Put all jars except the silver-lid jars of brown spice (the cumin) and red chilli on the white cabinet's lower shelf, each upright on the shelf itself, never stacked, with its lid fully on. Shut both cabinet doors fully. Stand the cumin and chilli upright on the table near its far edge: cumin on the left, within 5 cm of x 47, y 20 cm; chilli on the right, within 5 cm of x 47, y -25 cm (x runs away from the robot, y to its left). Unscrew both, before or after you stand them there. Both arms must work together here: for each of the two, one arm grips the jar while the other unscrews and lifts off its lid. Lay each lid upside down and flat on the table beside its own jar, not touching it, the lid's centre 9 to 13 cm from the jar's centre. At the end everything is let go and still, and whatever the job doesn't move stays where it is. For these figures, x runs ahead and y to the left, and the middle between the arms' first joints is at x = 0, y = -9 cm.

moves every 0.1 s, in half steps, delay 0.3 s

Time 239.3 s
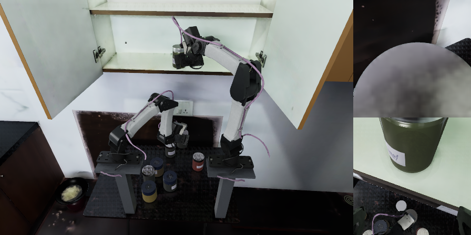C535 R511599503480563575595496529089 L508720515539554574588501453078

R526588429504516496500 L436292491513480487490
R519588439506514498500 L431300482513482489490
R511594448508512500500 L425308478510482491490
R502598454508510502500 L421314472508484494490
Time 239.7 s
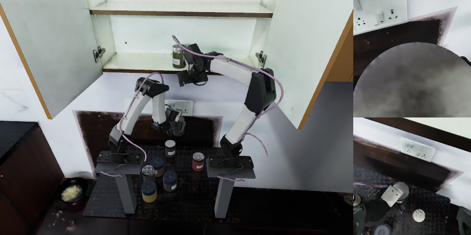C535 R516618484486568572596490527089 L498686512536549579591499459078

R490608461508510502500 L418318468506484496490
R482616469506510500500 L412326463504484498490
R473618475506510500500 L408336457500486500490
R469620478508510502500 L404348455496486504490
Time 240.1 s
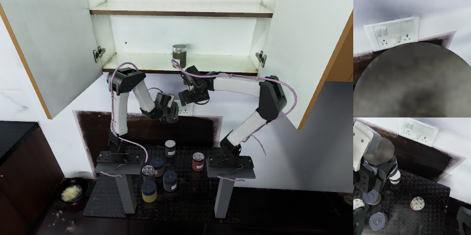C535 R517639473488570571595487529089 L488656507533544583593497464078

R463616478510510505500 L410342457496486504490
R461612480512510507500 L416330460498488502490
R457606480513510511500 L418326460500490502490
R457606482513508513500 L416328462502490502490
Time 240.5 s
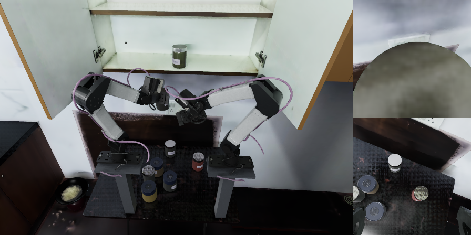C535 R513663466491573568593482531089 L473632502527545585596497472078

R459606478513508515500 L414332464502488502490
R457606476515506515500 L414334466502488502490
R455606474517504519500 L415336474504488502490
R453606474517502521500 L417342484504488502490
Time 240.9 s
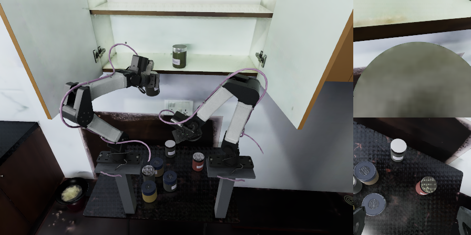C535 R510682460492573568592480532089 L462610499521546587598497478078

R447604475517502527500 L426370498504490504490
R439602477516500531500 L434392505502492504490
R437604475516496535500 L441416515504494502490
R443606473514494535500 L447424523506496502490
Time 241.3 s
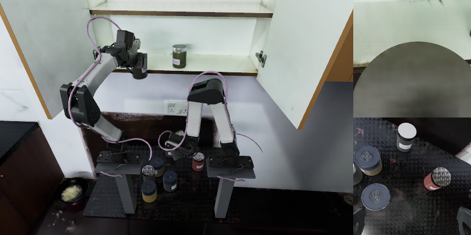C535 R506706452489572569591479536089 L446584500509546588599499490078

R457610474512492533500 L448434537510496501490
R463612476512492533500 L449436549514496501490
R469610480508492532500 L452444570518496501490
R479610483505490528500 L454448584520494503490
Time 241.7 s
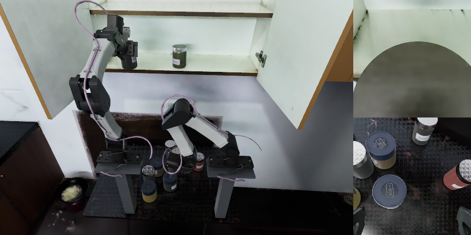C535 R499727446477569569590488543089 L435579507503551586600500497078

R486590497505494524500 L461456594520496503490
R492576506505496518500 L467456602524498503490
R495552510505498512500 L477460591524500501490
R497536510504498506500 L488464577522500501490
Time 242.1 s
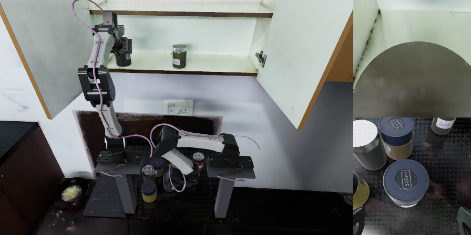C535 R496745443466565568588497547089 L427582519498555583600500502078

R507520512 L497464554520502501490
R511514513504500496500 L500464538518502501490
R516512507504500494500 L501456520518502501490
R520514505504500492500 L501454510516500501490
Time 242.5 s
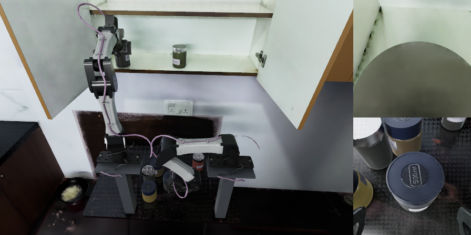C535 R493751444460562568588503548089 L423589533497558581600500503078

R522514503504500492500 L502454504516500501490
R524514503504500492500 L502454500516500501490
R524514503502502494500 L502454498516500501490
R524512503502502494500 L502454498516500501490
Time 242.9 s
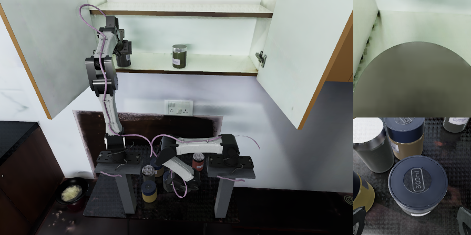C535 R492751445460561568587503549089 L423589536498557582600500503078

R520510503502502494500 L502454498516500501490
R512504503 L502456500514500501490
R506500502 L502458498514500501490
R504500502 L502464498512500501490
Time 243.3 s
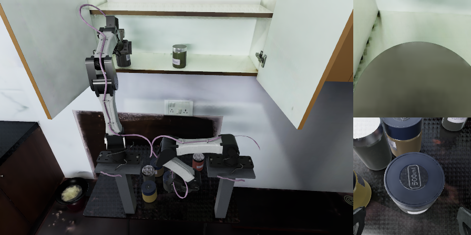C535 R494752445461562568587501549089 L423589536498557582600500503078

R506500502 L500478496508500500490
R506500502 L500486494
R506500502 L500492494
L500496496
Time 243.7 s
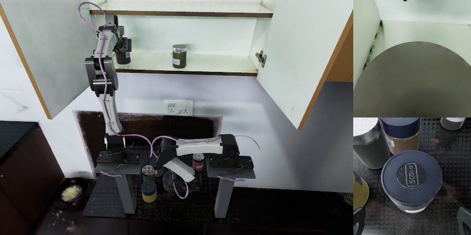C535 R495752445461562569587501549089 L423585537497552585600500503078

hold
hold
L502504500
hold
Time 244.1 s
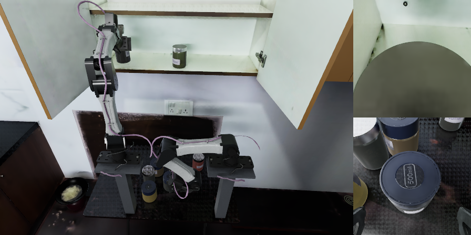C535 R495752445462561569587500548089 L423583536497551586600500503078

hold
hold
L500504500
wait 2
R500512500 L500506506
R500526502 L499508512
R498544508498498498500 L499514522
R493556512 L498522532
R487554517498498496500 L496528536
R481552517496496496500 L496538538
R473540519496494498500 L498544532
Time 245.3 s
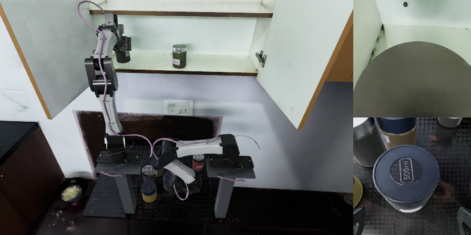C535 R496759447464561570588498547089 L423583537497550587600500503078

R471532521494492498500 L499548526
R471522519494492498500 L499550522492500500490
R471514517494492498500 L499546520492500500490
R467506514496492502500 L499538516
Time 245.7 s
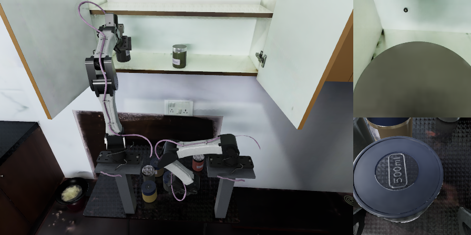C535 R494765452465562571589498546089 L423584539497549587600500503078

R465500512498492504500 L499532516
R465494510500492506500 L499532514
R468490506500494506500 L499532514
R470490502500494508500 L499534514494500500490
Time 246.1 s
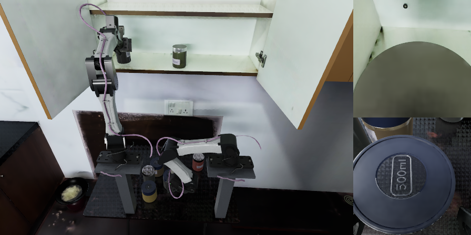C535 R492766455466562570589497546089 L423585539497549587600500503078

R470492500498494508500 L499532512494500500490
R470492500498496508500 L499526510
R470492500498496508500 L500514508
R470492500498496508500
